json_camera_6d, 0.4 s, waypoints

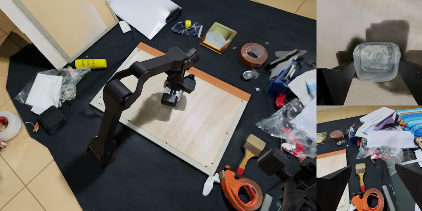R 360 164 512, 56 -23 80, 70 64 -30, 86. L 63 -54 897, -1 43 90, -28 86 -42, 71. Camera 822, 0 -42 -91
{"right": {"position": [0.360, 0.164, 0.512], "rotation": [0.444, -0.729, -0.521, 0.701, 0.645, -0.304], "gripper": 0.086}, "left": {"position": [0.063, -0.054, 0.897], "rotation": [0.961, 0.252, -0.111, -0.276, 0.865, -0.419], "gripper": 0.071}}

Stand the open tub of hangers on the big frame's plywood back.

{"right": {"position": [0.360, 0.164, 0.512], "rotation": [0.444, -0.729, -0.522, 0.702, 0.645, -0.303], "gripper": 0.086}, "left": {"position": [0.063, -0.055, 0.896], "rotation": [0.961, 0.252, -0.111, -0.276, 0.865, -0.419], "gripper": 0.086}}
